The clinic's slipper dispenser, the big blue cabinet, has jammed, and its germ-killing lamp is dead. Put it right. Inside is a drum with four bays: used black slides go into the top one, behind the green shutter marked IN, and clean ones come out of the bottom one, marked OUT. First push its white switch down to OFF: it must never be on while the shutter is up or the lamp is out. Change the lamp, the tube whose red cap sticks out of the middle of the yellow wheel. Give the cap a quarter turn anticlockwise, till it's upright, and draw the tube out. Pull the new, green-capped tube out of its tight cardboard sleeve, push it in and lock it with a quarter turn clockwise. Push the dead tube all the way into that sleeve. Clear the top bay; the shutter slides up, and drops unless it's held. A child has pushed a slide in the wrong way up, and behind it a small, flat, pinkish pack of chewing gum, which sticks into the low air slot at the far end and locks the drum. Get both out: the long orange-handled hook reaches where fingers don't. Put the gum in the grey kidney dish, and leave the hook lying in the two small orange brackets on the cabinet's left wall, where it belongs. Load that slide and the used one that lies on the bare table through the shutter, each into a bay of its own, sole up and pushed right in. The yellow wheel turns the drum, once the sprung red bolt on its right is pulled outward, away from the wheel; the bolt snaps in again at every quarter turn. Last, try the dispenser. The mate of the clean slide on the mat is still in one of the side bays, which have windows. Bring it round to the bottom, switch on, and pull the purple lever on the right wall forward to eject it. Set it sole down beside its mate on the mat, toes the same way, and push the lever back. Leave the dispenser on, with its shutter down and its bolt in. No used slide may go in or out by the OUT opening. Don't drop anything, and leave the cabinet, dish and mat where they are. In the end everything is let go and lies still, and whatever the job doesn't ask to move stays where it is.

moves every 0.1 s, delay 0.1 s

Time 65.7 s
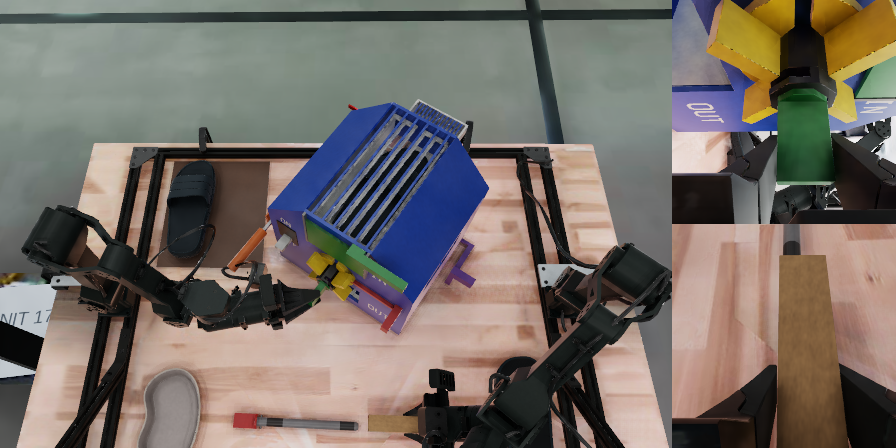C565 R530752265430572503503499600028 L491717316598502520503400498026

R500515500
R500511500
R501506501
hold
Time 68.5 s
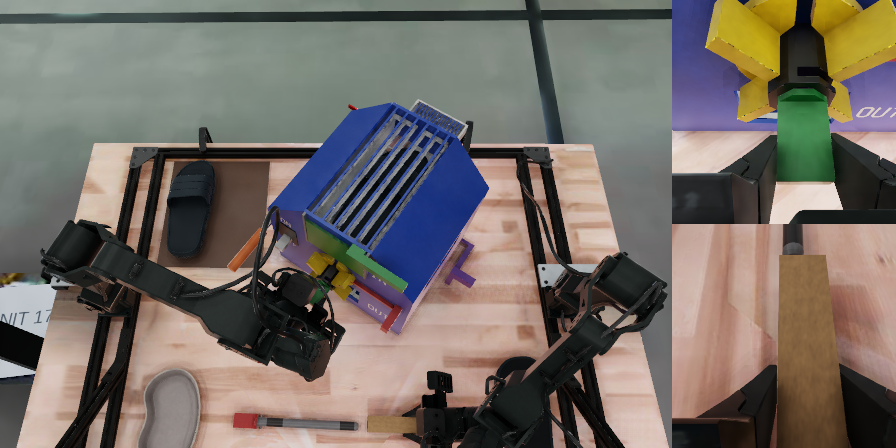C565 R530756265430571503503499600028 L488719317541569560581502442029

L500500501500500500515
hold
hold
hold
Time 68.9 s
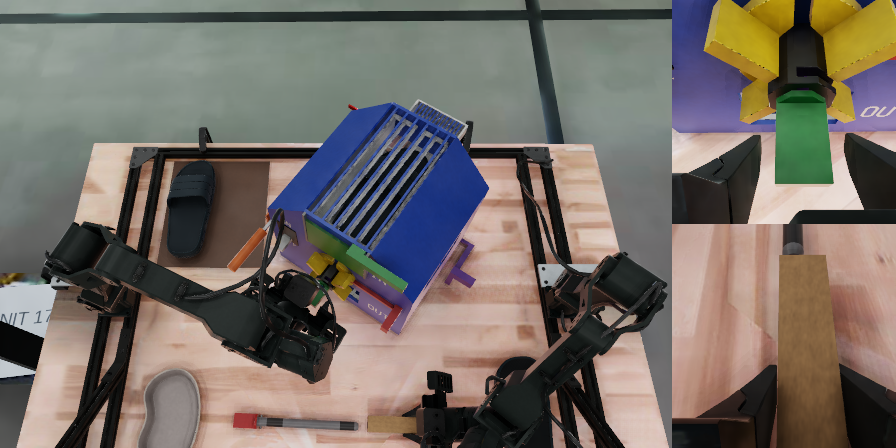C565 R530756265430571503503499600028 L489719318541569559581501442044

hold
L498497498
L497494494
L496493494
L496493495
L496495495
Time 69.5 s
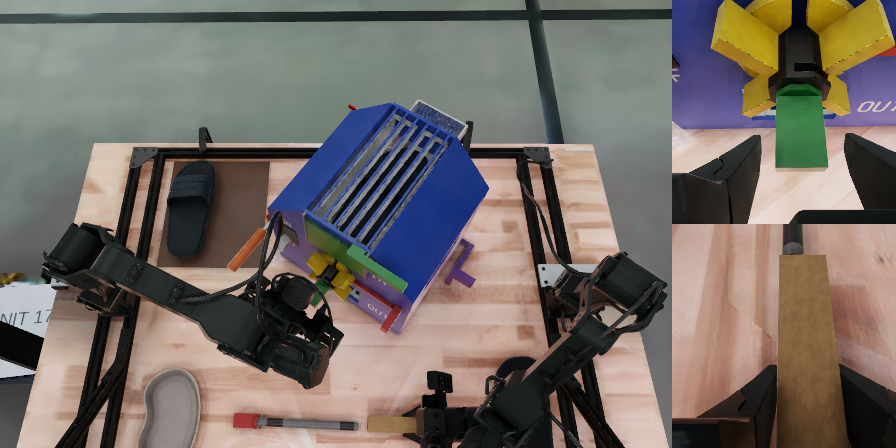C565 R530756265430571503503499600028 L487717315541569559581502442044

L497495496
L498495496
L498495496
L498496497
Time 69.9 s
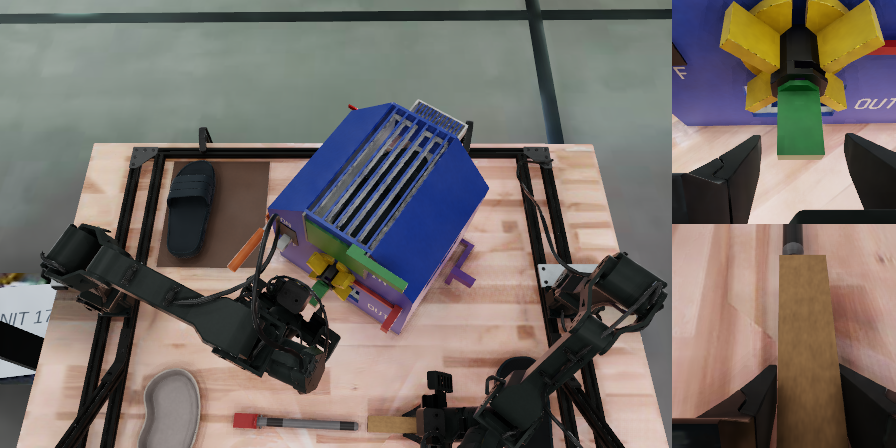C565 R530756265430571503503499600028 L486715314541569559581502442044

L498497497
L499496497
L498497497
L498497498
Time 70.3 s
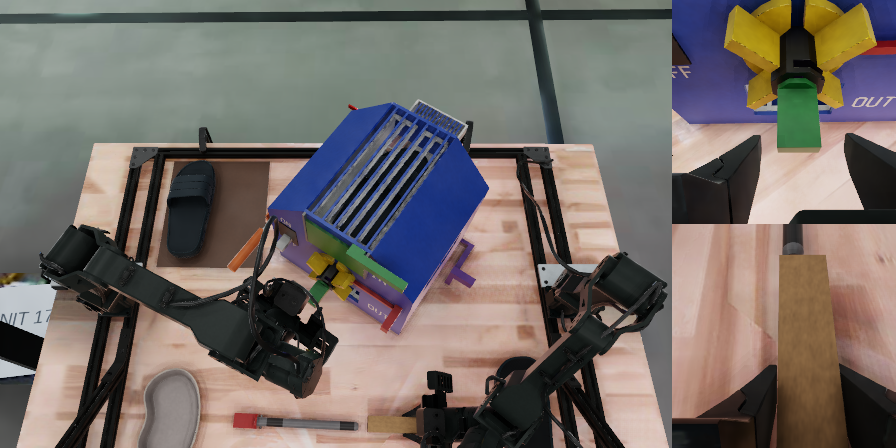C565 R530756265430571503503499600028 L485714313541569559581502442044

L498497497
L499496498
L499496497
L499496497
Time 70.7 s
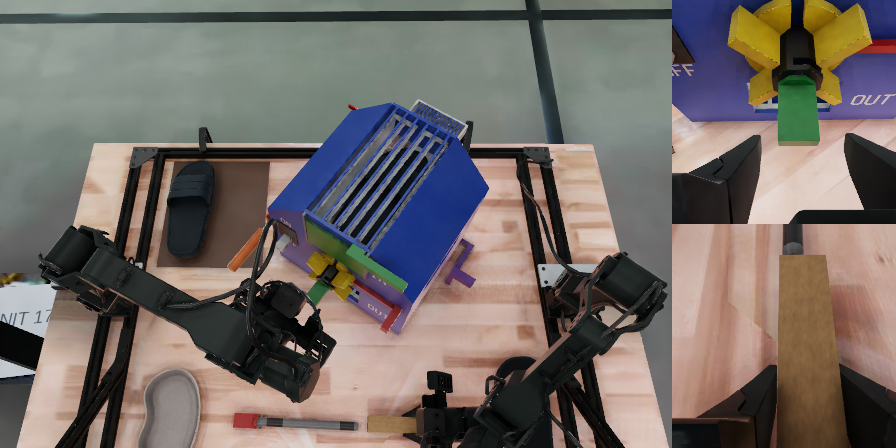C565 R530756265430571503503499600028 L485712312541569559581502442044

L498497497
L498498498
hold
hold
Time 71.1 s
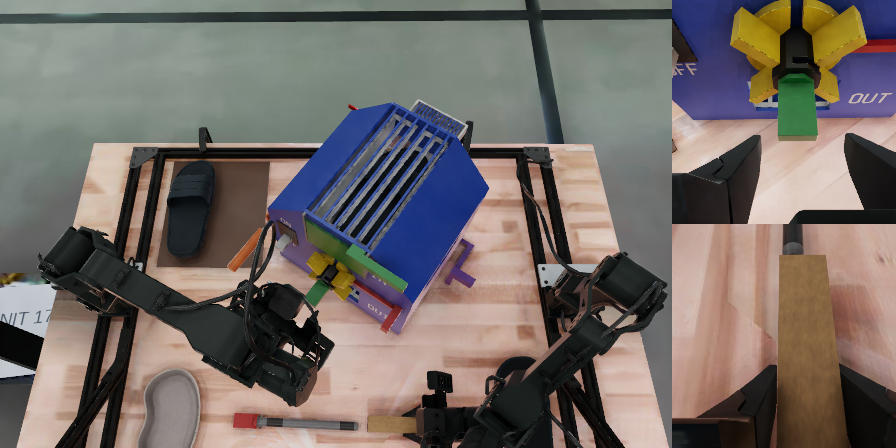C565 R530756265430571503503499600028 L484711311541569559581502442044

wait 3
L500502497
L499507489500504500500
L496515478499510501500
L493523468499515501500
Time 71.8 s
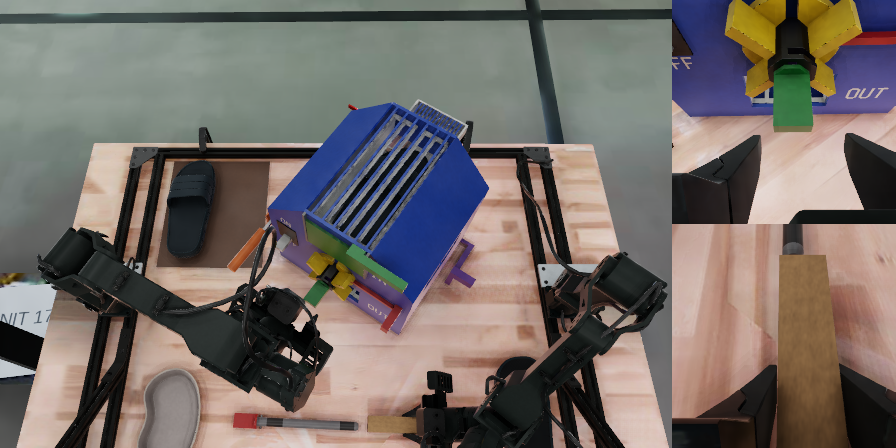C565 R530756265430571503503499600028 L483714307544569557578502438044

L489529460499519502500
L484533455499522502500
L478536454499524502500
L473537453499525501500
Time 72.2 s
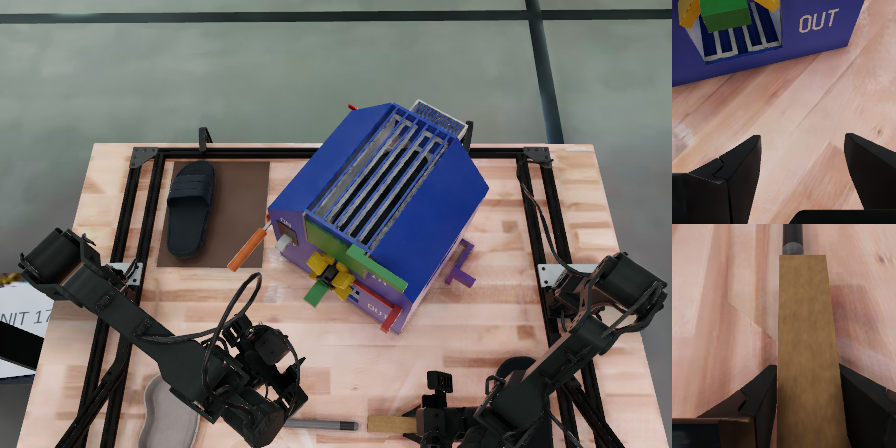C565 R530756265430571503503499600028 L477727290557572541556502418044

L468536456499526501500
L463535460500526501500
L462532466500525500500
L462529472500524500500
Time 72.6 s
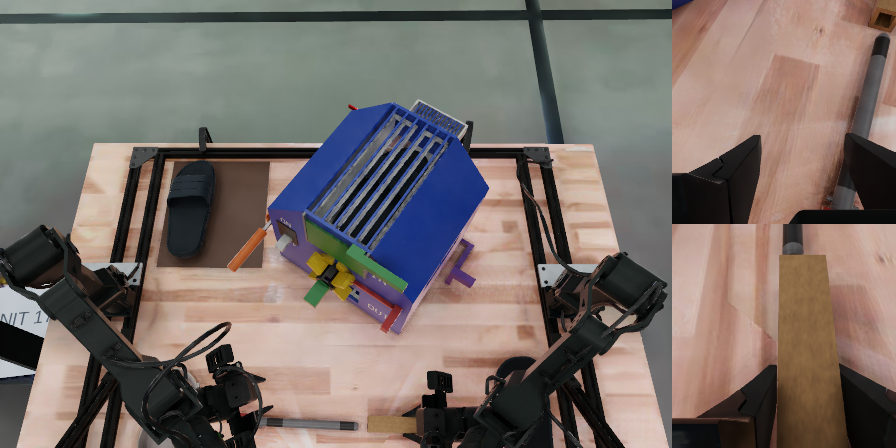C565 R530756265430571503503499600028 L463741274567572517524501403044

L465525479500522500500
L470519484500518500500
L477514490500513499500
L486508495500508499500
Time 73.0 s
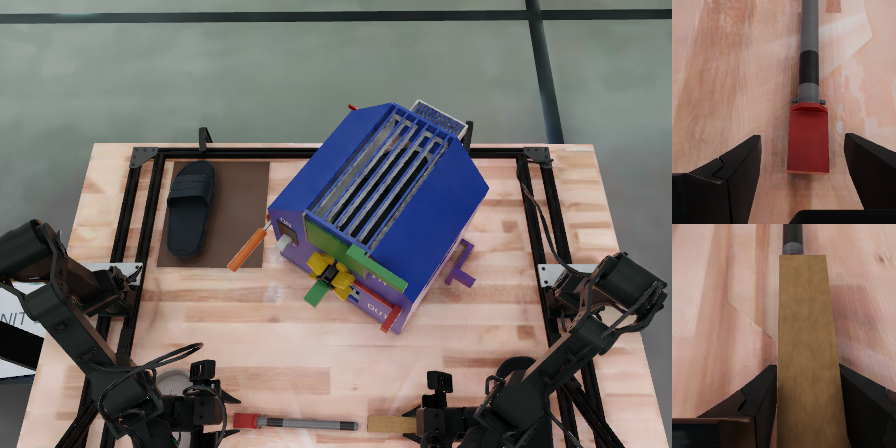C565 R530756265430571503503499600028 L451749268569572499498501400044

L494503498500503500500
hold
hold
hold
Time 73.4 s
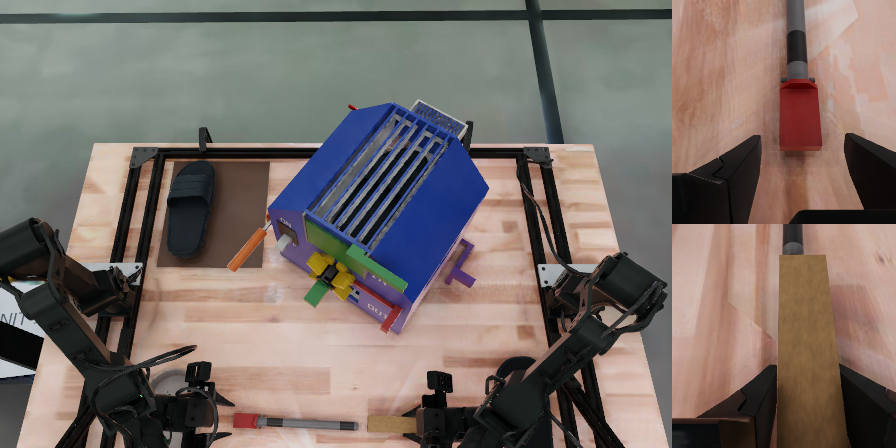C565 R530756265430571503503499600028 L449749267569572498496501400044

hold
L503503500
L506506500
L506506500
L505506500
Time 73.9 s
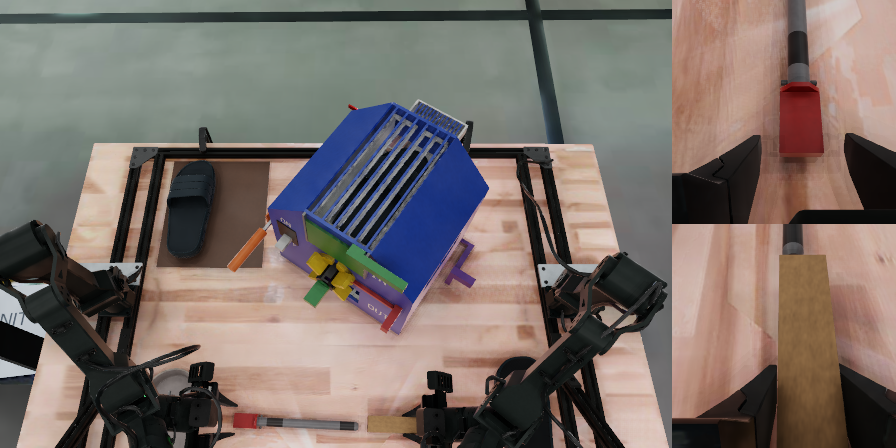C565 R530756265430571503503499600028 L451751267569572497496500400044

L505506500
L504505500
L504504500
L504504501
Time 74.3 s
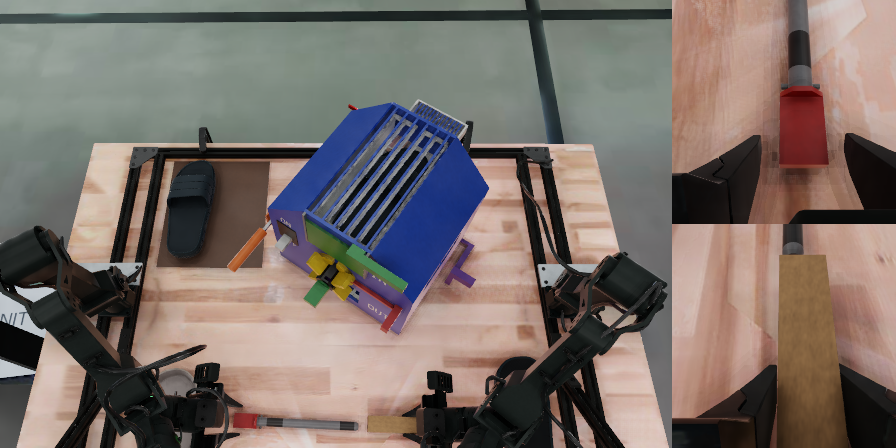C565 R530756265430571503503499600028 L453753267569572498496500400044

L503503500500501500500
L503503500
L503504501
L503504500
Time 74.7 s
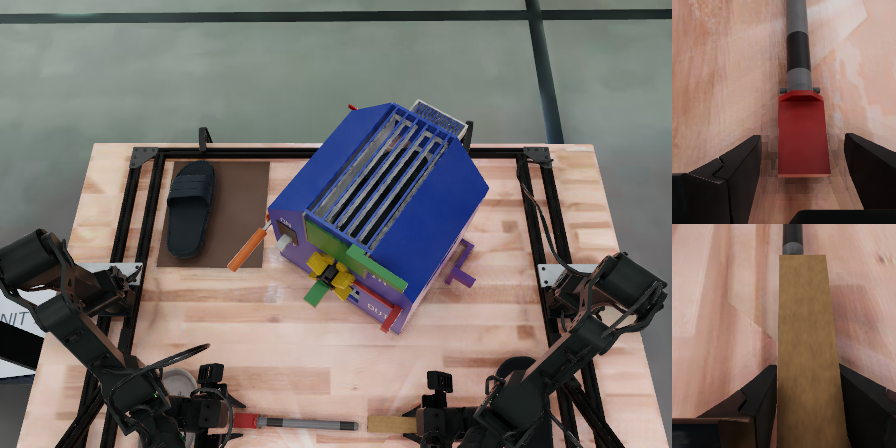C565 R530756265430571503503499600028 L454754267569572497495500400044

L503504499
L503504500
L503503500
L503502500
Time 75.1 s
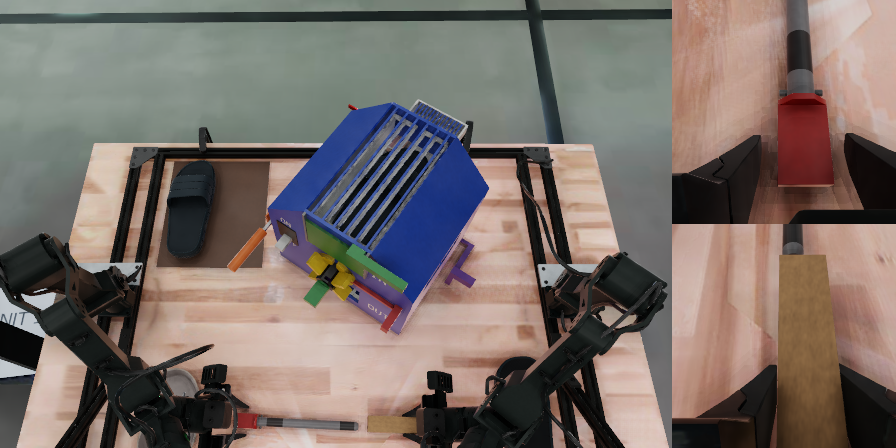C565 R530756265430571503503499600028 L455755267569572497495500400044

L501501500500501500469
L500500500500501500469
L499500500501500500480
L499500500501500500488
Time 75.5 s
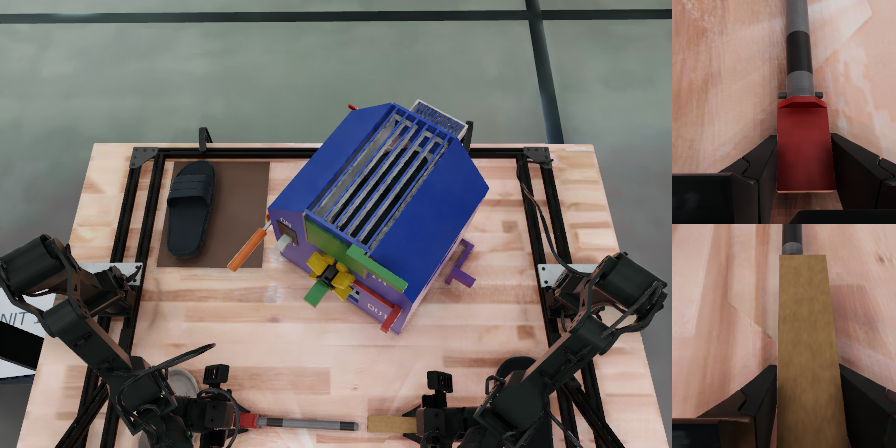C565 R530756265430571503503499600028 L456755267569572497495501400026

L500500500500500500488
L500501501500500500488
L500498501500499498490
L500496501500497497490
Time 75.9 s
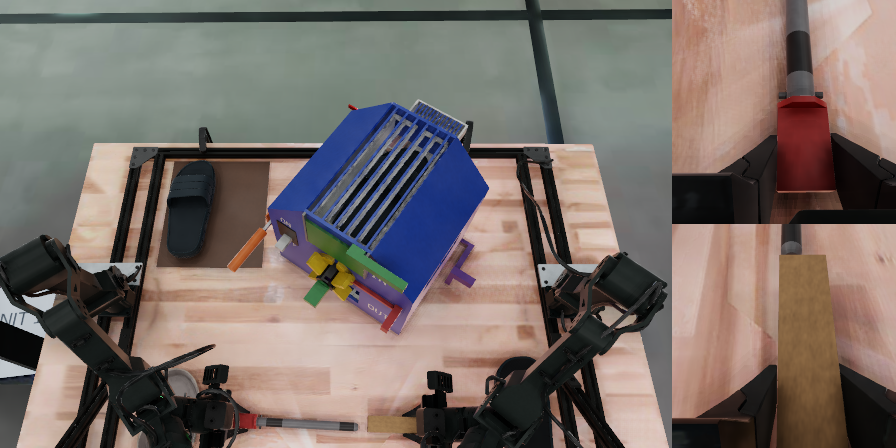C565 R530756265430571503503499600028 L456755267569572497495501400026

L500497501500498498490
hold
hold
hold
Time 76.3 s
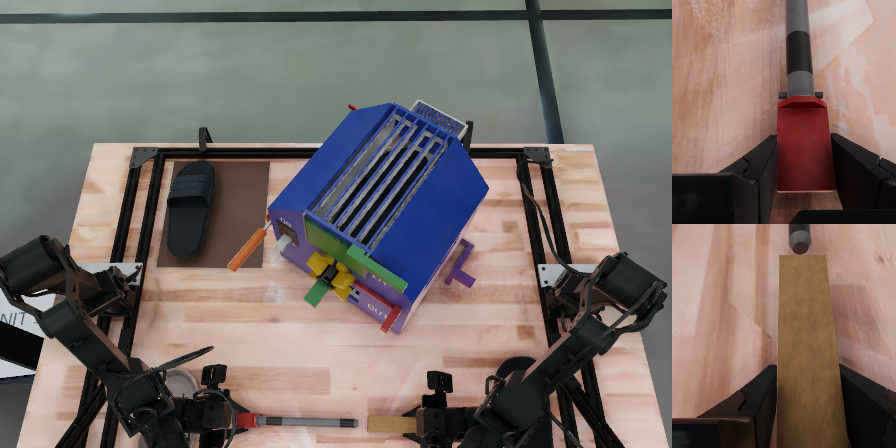C565 R530756265430571503503499600028 L456754267571570498497501400026

hold
L501501500
L503501500
L504501499
L504501499499500499490
L504501499
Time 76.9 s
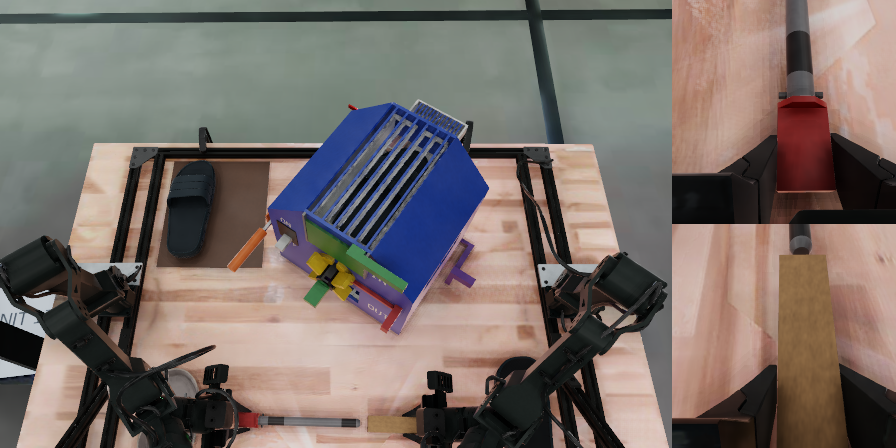C565 R530756265430571503503499600028 L457755267571570498497500400026

L504501499
L504501500
L505501500
L509500500
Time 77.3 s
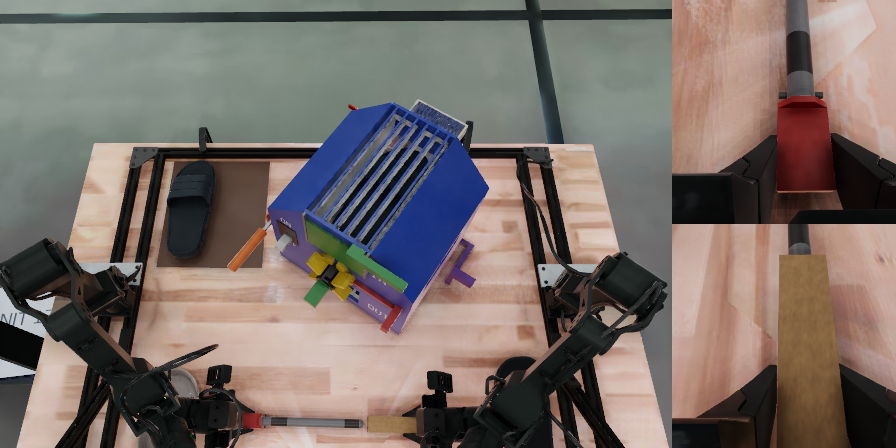C565 R530756265430571503503499600028 L458755267571570498497500400026

L513499499
L515500500
L515500500
L515499499
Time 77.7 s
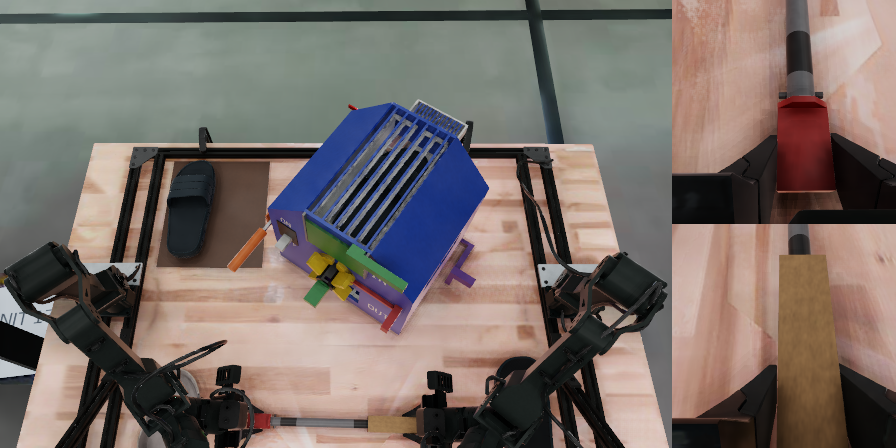C565 R530756265430571503503499600028 L464755267571570498497500400026

L515500500
L515500500499500499490
L515499500
L515499500
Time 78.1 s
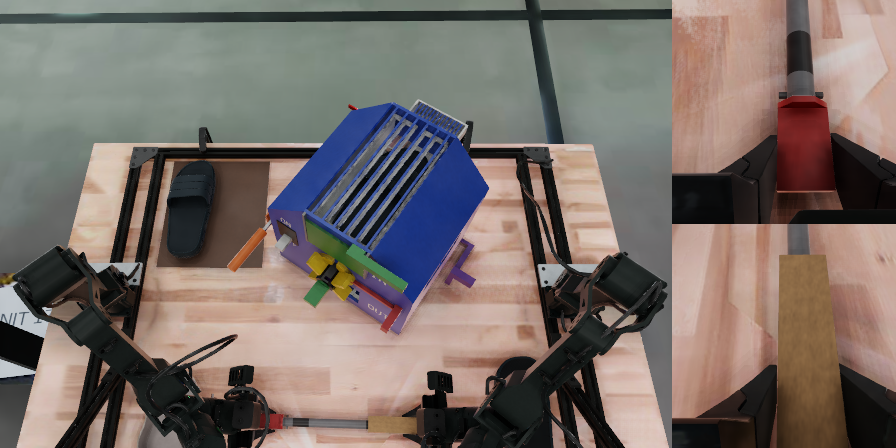C565 R530756265430571503503499600028 L469755266572570497497499400026

L516499499
L515499500
L515499500
L515500500
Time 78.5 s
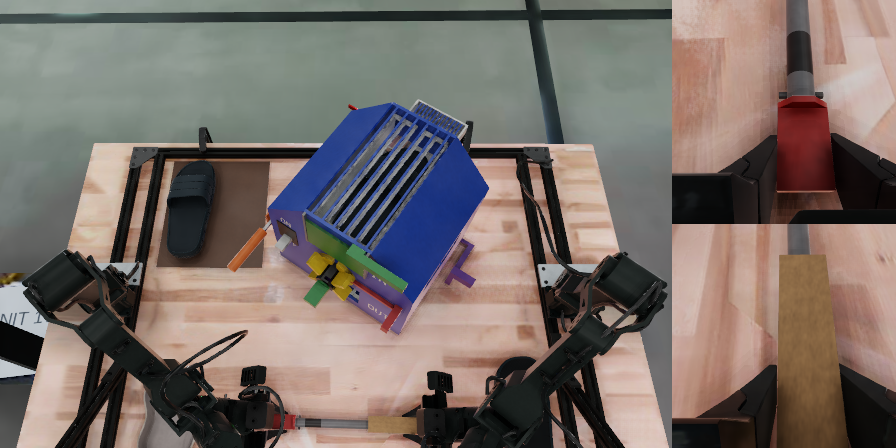C565 R530756265430571503503499600028 L475755266572570497497499400026

L516499500
L516499500
L515499500
R500500500 L514499500
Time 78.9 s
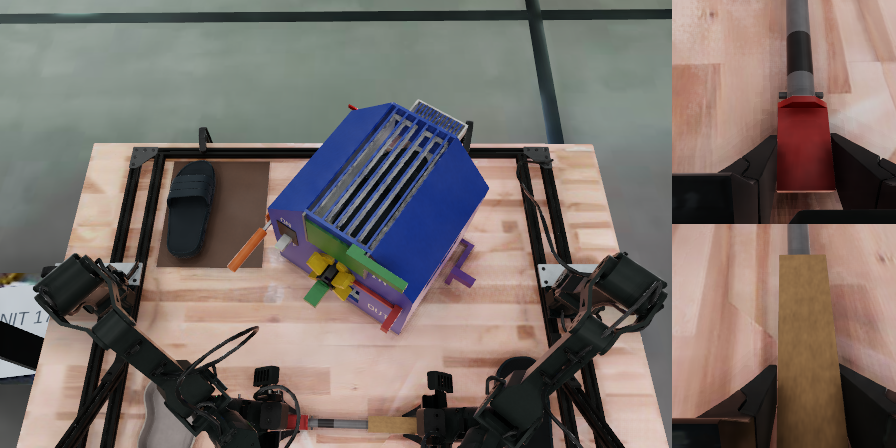C565 R530756265430571503503499600028 L481755266571570497497499400026

R499500500 L515498499
R498499499 L516499499
L516499500
R498499500 L516498499
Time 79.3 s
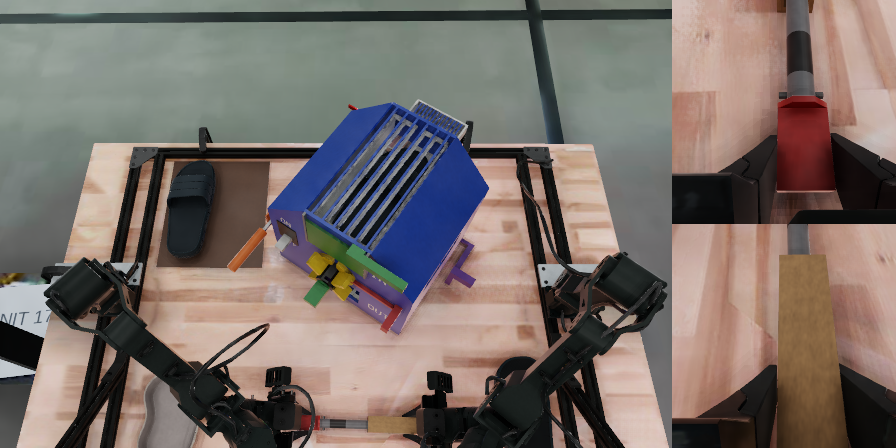C565 R530756265430572503503499600028 L487755266571570497497499400026

R498499500 L515499500
L516498500
R498500500 L514498499
L514499500
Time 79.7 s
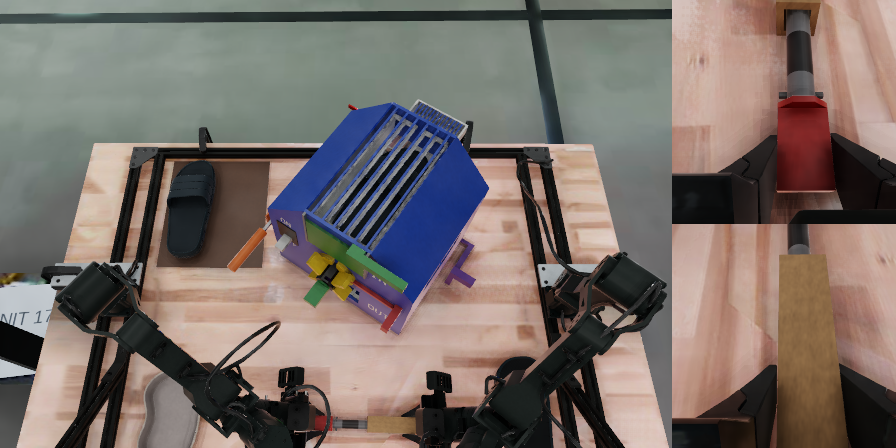C565 R529756265430572503503499600028 L493755266571570497497499400026

R498499500 L515499499
R498499500 L516498499
R498499500 L515498499
R498499499 L516498500
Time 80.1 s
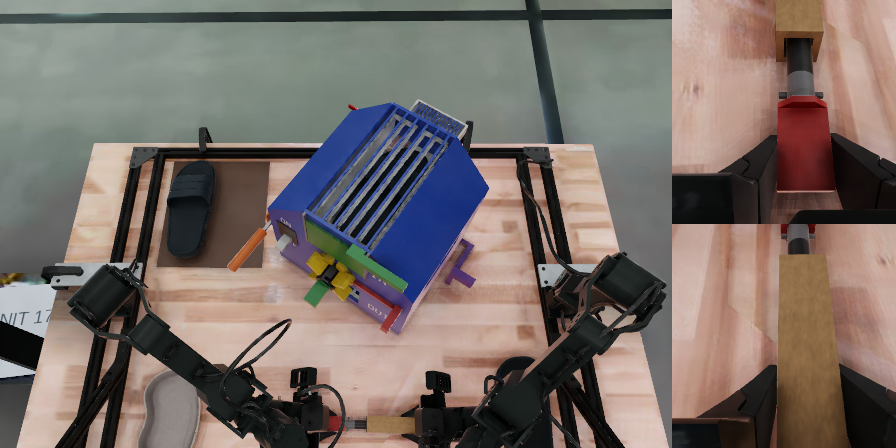C565 R529756265430572503503499600028 L498755266571570497497499400026

R497499500 L516498500501500499490
R498500499 L515499499
L514499500
L509498499
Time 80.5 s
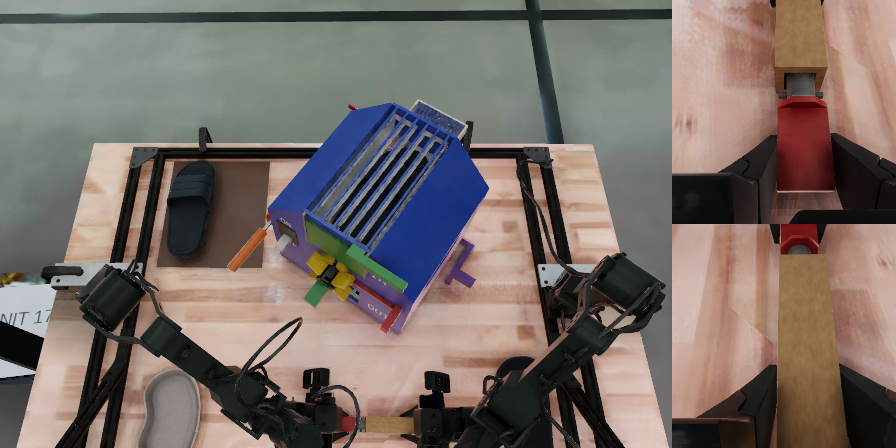C565 R528756265430572503503499600028 L504755265571570498497500400026

L503499500
hold
L502499500
R499499500499500500523 L501499499499500499520
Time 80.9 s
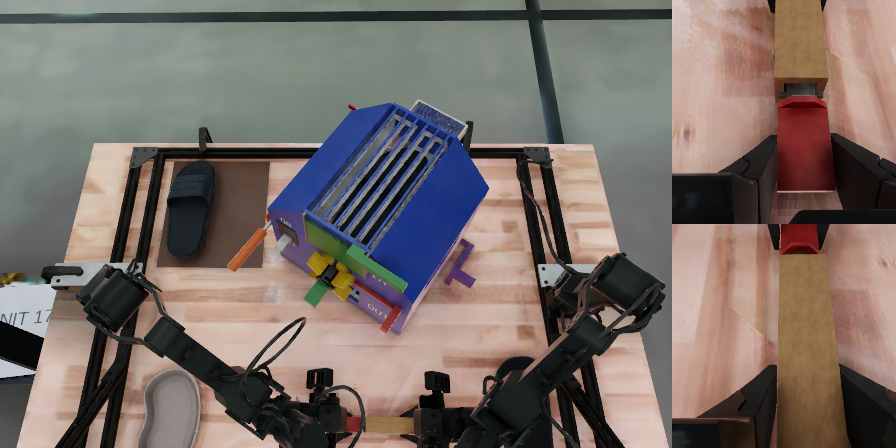C565 R529756265430572503503499600028 L504755265571570498497500400026

R498499501499500500523 L501499499499500499520
R499500501500501500518 L502499501500499499515
R499498499 L500501501
R499499498
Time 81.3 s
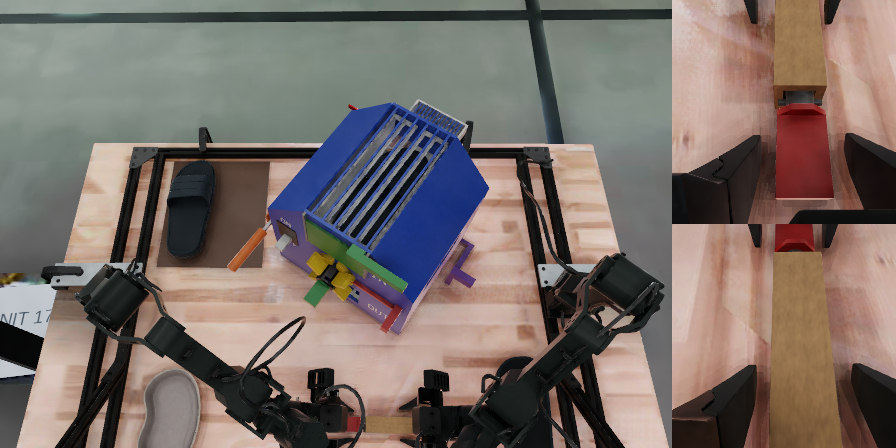C565 R529756265431572503503499600049 L505755265572569498497500400044

R499498499
R499498499
R508486499 L492489501500500501496
R516474498 L485476500
R520468498 L481470500
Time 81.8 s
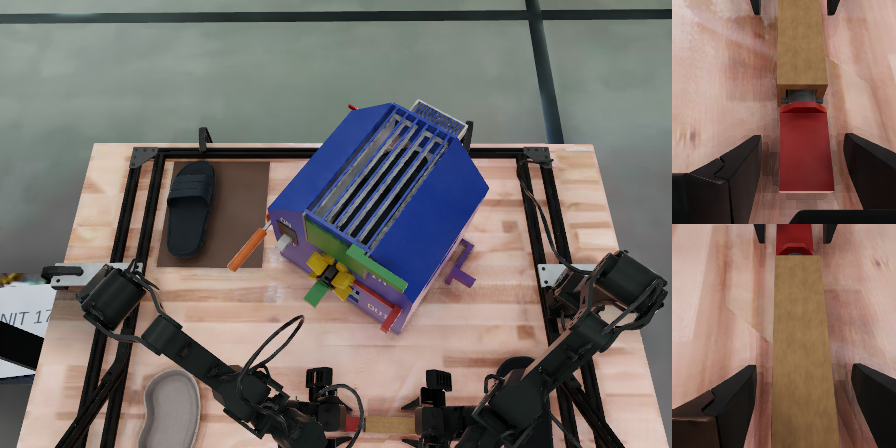C565 R532752265431572503503498600049 L502750265572570497497500400041

R520469500 L481471501
R512480499 L489484501
R504492498 L496495501
R499498499
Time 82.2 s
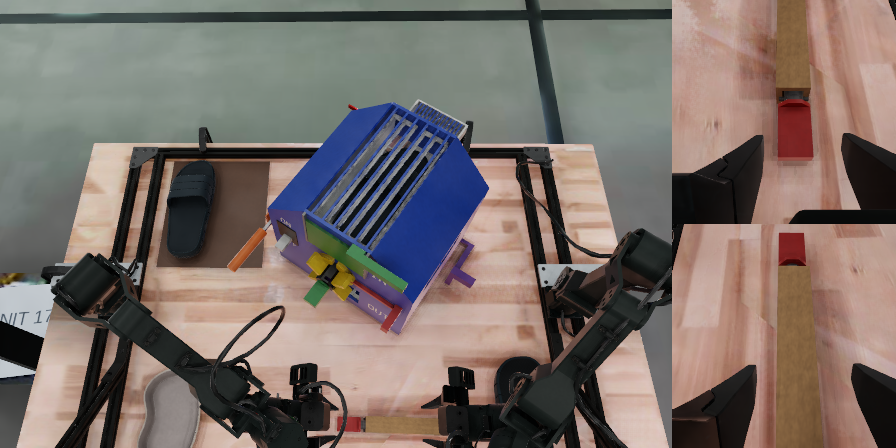C565 R537744265431572503504499600049 L498743265572570497497500400041

R499498499
R499498499
R499498498
R499498498
R499498499
R499498500
R499498499
R500498498
R499498498
R499498498
R499498499
R499497499
hold
R499498499
R499498499
R499498499
hold
R499498499
R500498498
R500498499
R499498499
R499498499
hold
R499498499
R494490500504494504492 L503492509506502498493
R487481503509490508492 L505484518512503495493
R484475505512488510495 L505480523515504494495
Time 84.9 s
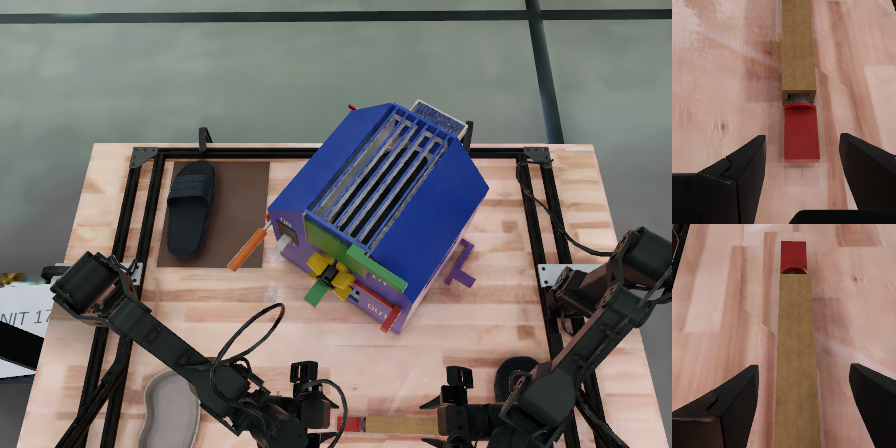C565 R534741265427569502496493600043 L499740269574568501495507400035

R486475506512489510500 L504480523515504495500
R487476507513490509500 L504480523515504496500
R487476508514490509500 L503480524516503496500
R488474508514491510500 L502480523516502497500
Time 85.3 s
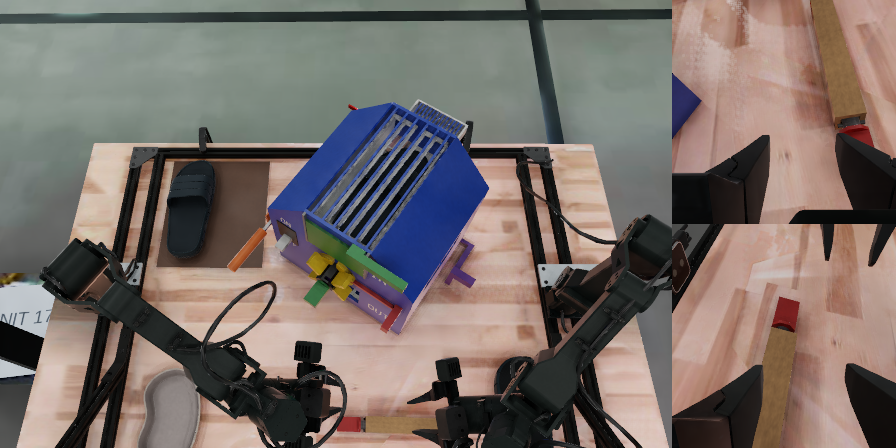C565 R529731268419559502483474595042 L501732278578561510490528404034

R488474509514492510500 L501481524516502497500
R489474510515493509500 L501480524516502497500
R490474511516494509500 L500481524516502498500
R491474512516495509500 L499481524516501499500
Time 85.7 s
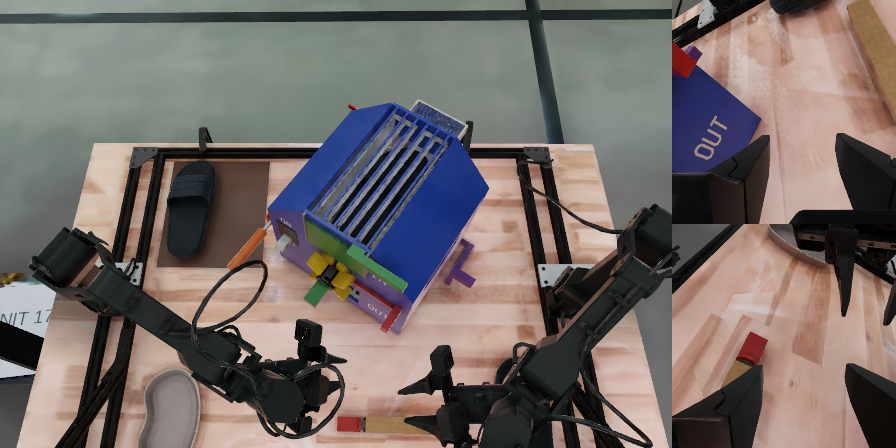C565 R524721272412547504478452585042 L501724288581555520488549414034

R492474513516495509500 L497481523516501499500
R493474514517496508500 L496481524516500499500
R494475514517497508500 L496482524516500500500
R495474516517498508500 L495482524517500501500
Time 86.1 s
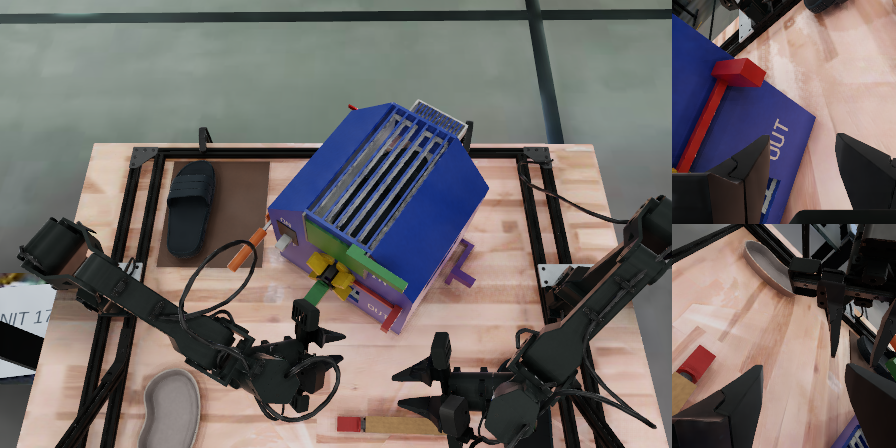C565 R521711277407536508479431570042 L500717297582548530488566426034

R496474516517499508500 L495482524517500501500
R497474517518500507500 L494482523516500502500
R497474517518500507500 L493482523516499502500
R498474517518501506500 L492482523516498502500
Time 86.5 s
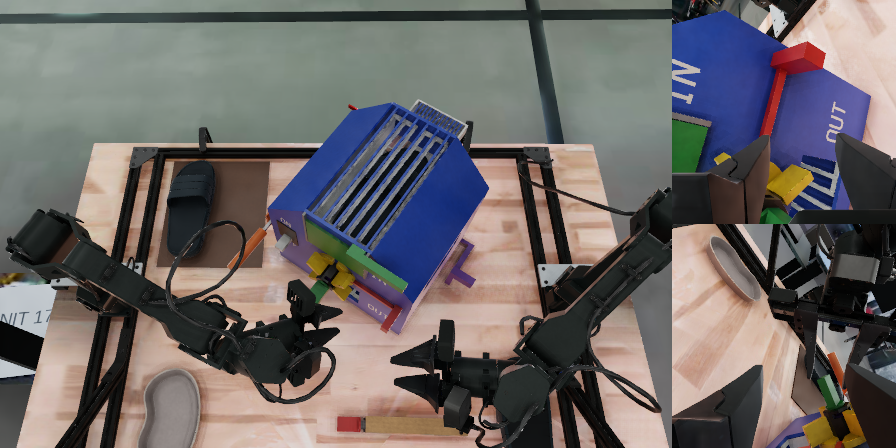C565 R519701283404524513486415550042 L498709306582542540487581443034

R500476518518502505500 L491483524516498503500
R501476519518503505500 L490483524516498504500
R501476520518503505500 L490483523515498504500
R502477520518504504500 L489484522515497504500
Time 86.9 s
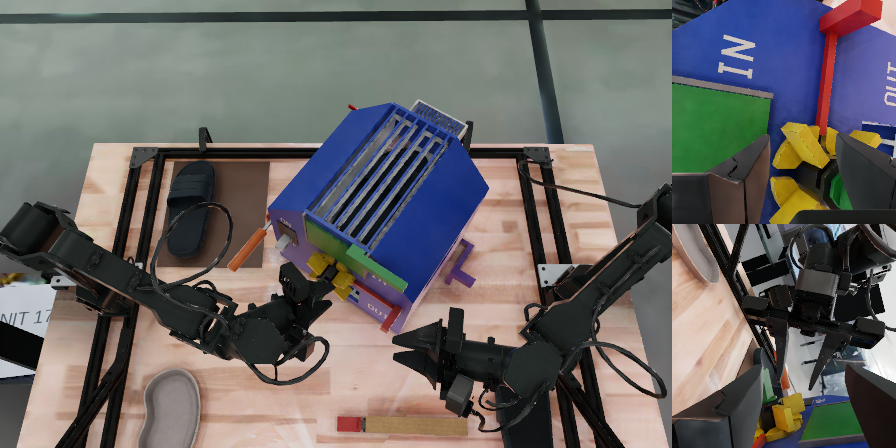C565 R519692291403512520493404527042 L495702316579535550484591462034

R504476520518505504500 L488485522515497505500
R503485515512504502500 L492490515511498504500
R502492507506502501500 L496495507505499502500
R501496503502501501500 L498497503502499501500
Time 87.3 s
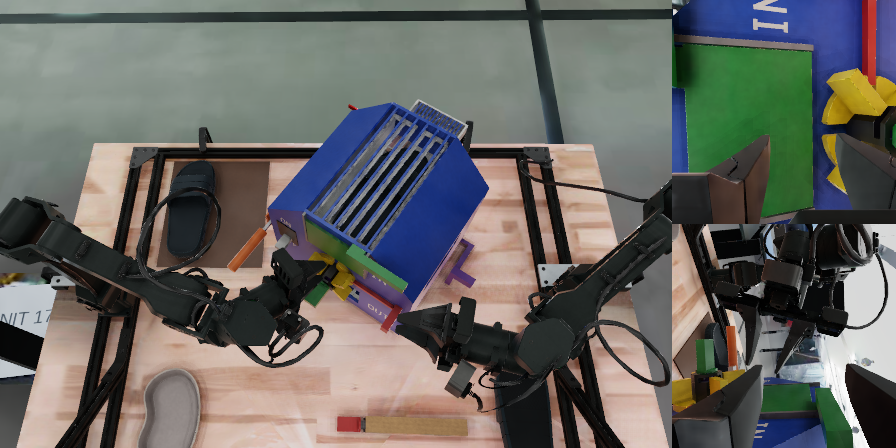C565 R520685296404505527497400509042 L492698322576531557480595476034

R502496504502501501500 L498497503502499501500
R502495504503501500500 L498497504503499501500
R501495503503501500500 L498497503
R501496504 L498497503502500501500
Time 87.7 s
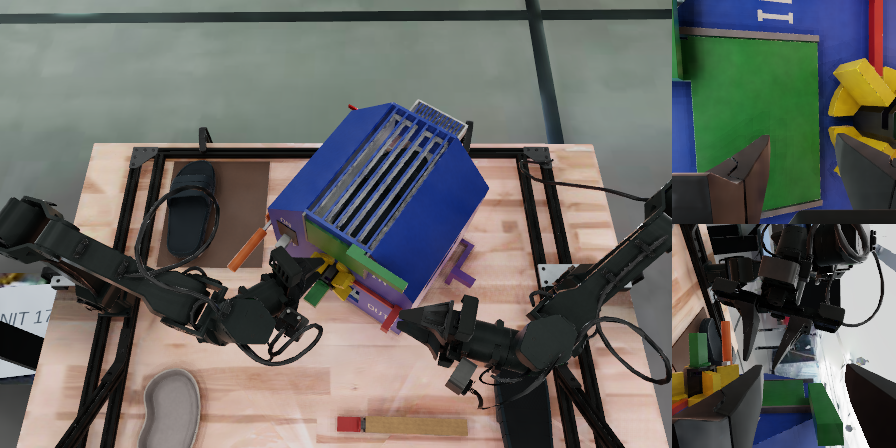C565 R521684297404504528497400506042 L491697323575530559479595478034

R501496503502501501500 L498497503502500501500
R501496503503501501500 L498497503503500501500
R501496503503501501500 L497497503503499501500
R501497503503501500500 L498497503
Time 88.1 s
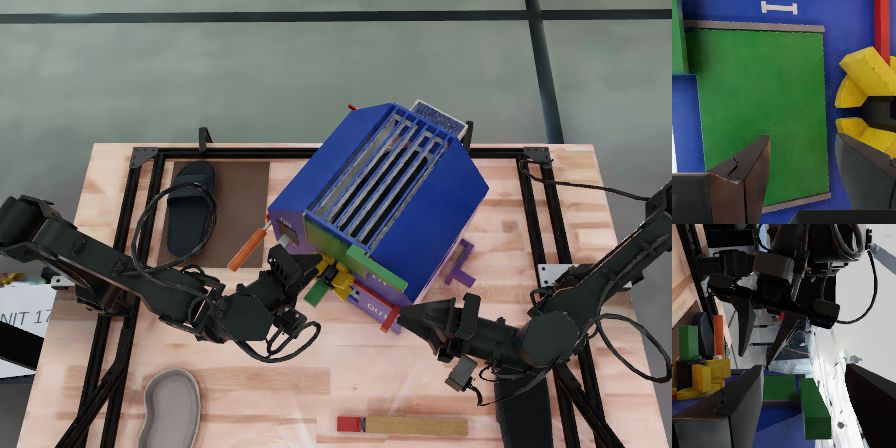C565 R521683299404502529498400502042 L490696325574529560478596481034

R501496504502501500500 L498497504502500501500
R501496503 L498498503
R501497502 L499499501
R501498500
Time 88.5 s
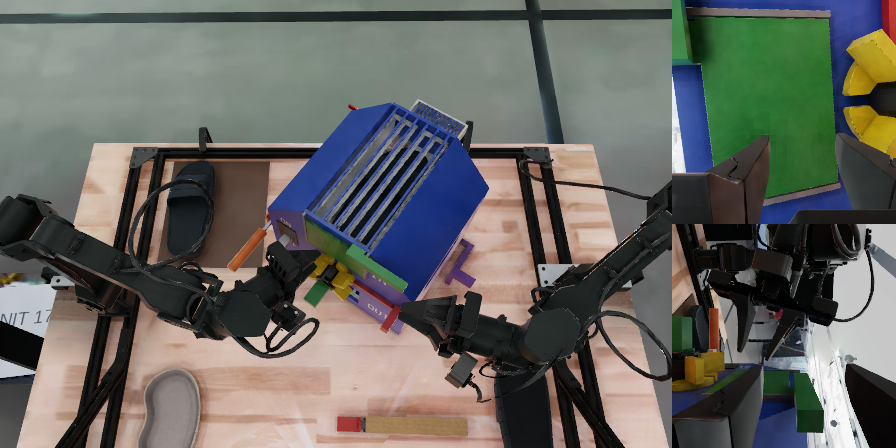C565 R521682300405502530498400500042 L490695326574528561477596483034

hold
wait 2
R498499506500500501500
R497498512
R496498515
